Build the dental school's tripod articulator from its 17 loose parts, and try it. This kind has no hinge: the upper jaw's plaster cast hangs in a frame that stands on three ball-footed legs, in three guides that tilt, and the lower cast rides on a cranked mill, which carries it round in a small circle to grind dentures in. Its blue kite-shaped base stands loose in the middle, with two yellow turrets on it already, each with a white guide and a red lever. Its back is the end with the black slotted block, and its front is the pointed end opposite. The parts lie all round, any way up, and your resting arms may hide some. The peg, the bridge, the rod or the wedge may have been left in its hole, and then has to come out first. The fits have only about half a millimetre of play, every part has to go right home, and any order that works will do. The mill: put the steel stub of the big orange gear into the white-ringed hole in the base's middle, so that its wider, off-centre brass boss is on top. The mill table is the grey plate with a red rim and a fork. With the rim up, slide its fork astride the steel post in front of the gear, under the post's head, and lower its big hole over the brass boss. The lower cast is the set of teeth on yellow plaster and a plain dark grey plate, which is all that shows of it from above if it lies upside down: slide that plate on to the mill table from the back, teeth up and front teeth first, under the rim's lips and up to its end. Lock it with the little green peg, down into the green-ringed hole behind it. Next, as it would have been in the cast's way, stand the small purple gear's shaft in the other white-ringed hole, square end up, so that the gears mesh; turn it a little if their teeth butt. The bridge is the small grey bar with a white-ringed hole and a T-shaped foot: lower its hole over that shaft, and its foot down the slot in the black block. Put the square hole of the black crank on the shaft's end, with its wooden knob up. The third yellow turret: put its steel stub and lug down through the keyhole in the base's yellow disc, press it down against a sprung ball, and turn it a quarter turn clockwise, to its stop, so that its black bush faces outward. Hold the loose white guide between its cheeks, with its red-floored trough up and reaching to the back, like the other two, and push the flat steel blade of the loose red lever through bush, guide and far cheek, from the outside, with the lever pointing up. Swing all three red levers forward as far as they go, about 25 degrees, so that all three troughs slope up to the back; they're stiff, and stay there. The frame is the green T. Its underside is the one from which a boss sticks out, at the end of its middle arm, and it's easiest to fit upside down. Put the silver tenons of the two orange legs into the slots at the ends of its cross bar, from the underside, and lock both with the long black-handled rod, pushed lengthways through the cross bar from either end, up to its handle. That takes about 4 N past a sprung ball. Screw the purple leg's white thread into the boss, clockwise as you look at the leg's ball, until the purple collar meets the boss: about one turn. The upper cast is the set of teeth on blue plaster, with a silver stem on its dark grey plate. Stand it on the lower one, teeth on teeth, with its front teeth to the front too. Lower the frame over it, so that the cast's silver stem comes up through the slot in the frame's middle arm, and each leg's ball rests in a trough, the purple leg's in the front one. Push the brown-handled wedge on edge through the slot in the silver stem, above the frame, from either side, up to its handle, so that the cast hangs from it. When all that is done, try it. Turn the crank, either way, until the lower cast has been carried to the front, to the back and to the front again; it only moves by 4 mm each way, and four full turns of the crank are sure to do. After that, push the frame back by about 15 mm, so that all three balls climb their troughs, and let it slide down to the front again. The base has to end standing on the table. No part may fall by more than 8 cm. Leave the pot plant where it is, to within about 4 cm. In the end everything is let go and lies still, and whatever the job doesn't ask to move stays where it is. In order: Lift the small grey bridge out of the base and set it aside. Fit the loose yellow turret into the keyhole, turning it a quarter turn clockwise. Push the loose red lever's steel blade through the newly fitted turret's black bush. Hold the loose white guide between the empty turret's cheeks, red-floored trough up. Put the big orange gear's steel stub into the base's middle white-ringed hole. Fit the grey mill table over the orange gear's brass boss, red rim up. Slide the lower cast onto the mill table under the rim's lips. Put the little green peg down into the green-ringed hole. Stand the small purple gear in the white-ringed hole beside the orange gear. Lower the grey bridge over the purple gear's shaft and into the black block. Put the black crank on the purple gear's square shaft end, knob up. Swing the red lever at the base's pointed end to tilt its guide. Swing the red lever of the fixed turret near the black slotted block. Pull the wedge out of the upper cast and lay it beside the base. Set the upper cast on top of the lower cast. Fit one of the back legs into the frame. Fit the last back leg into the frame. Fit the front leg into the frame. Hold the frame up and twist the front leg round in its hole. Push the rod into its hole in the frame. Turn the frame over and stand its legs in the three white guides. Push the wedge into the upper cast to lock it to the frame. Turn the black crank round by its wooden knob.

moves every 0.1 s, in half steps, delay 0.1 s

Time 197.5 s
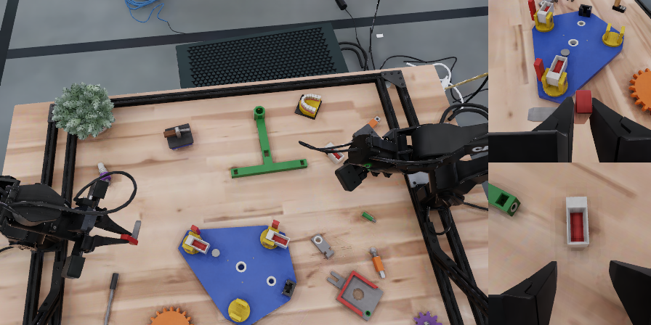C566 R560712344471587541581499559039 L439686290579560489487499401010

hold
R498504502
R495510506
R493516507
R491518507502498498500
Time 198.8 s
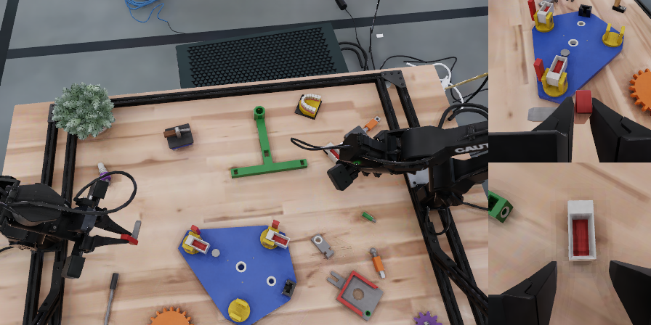C566 R557718347471586541581499559039 L439686290579560489487499401010

R498510504
R498506502
R500506504
R498508504502500498500
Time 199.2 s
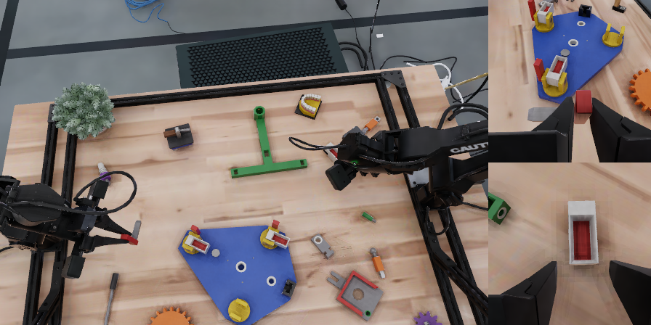C566 R557720348471586541581499559039 L440686290579560489487499401010

R500510504
R498510504
R500510504
R498510504
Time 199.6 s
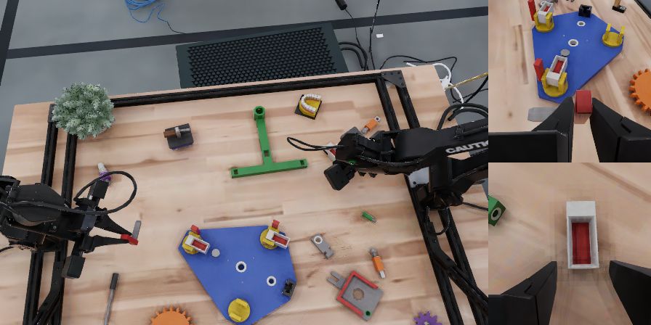C566 R556722349472586542581498559039 L440686290579560489487499401010

R498508504
R498508504
R500506502
R500504500500498500472
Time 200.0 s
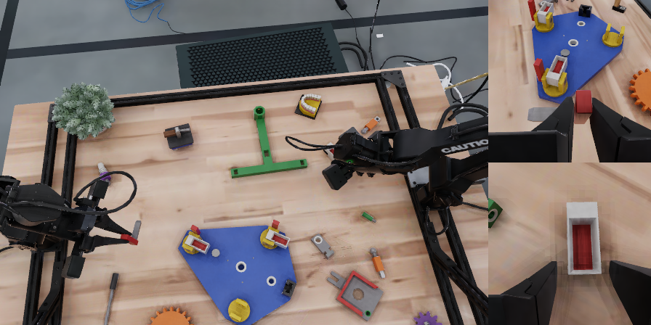C566 R556723350472586542581498559039 L440686290579560489487499401010

R500502500500498500472
R500500500500500500482
R500500500500500500491
R500500500500500500491
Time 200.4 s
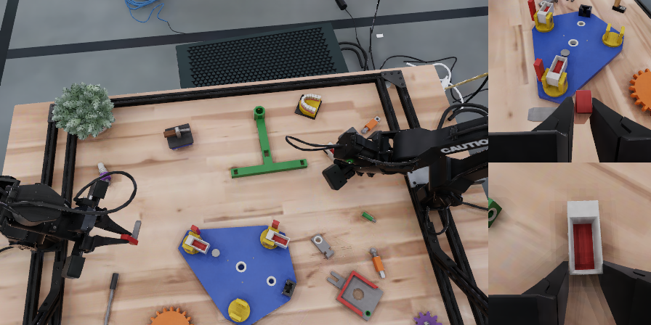C566 R556724350472586542580498559022 L440686290579560489487499401010

R500500500500500500491
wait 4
R500492500 L509492493500502500491
R500484500 L518484486500506502491
R491468493500498502490 L539470472502508502491
R483458484500496502490 L556464461502510504491
R472446463498490504490 L579464438501514506491
